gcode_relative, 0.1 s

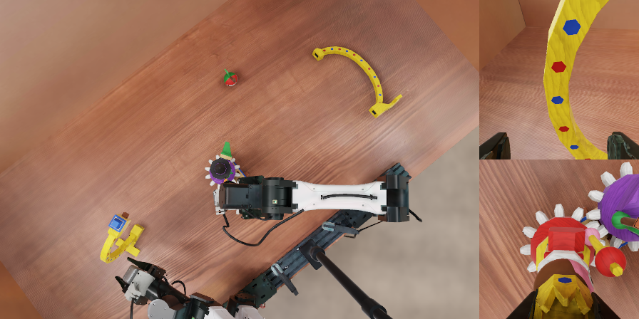R 245 58 199, 15 21 -97, 85 -52 2, 29. L 288 420 184, 88 39 -27, 36 -92 -16, 50. Camera 253 65 1273, 7 -6 -100, -61 -79 0

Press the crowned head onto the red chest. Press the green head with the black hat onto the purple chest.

T1 G91 G1 X-1.3 Y-0.1 Z-2.5 A-0.5 B-0.8 C0.2 S0.0
T2 G91 G1 X0.0 Y0.0 Z0.0 A0.0 B0.0 C0.0 S50.2
